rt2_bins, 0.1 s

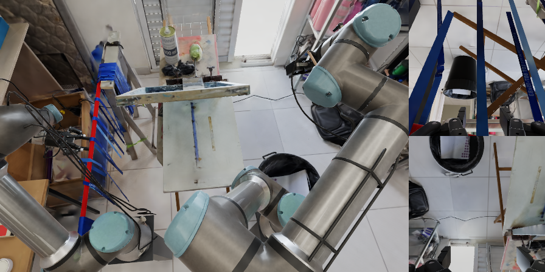R 370 -347 431, 47 0 -88, 1 100 0, 88. L 436 514 6, 0 -85 -53, 100 -1 0, 49. Camera -133 -7 989, 49 -2 -87, -9 -100 -3

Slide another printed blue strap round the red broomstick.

0 128 128 128 128 128 128 0 120 133 137 144 128 128 112
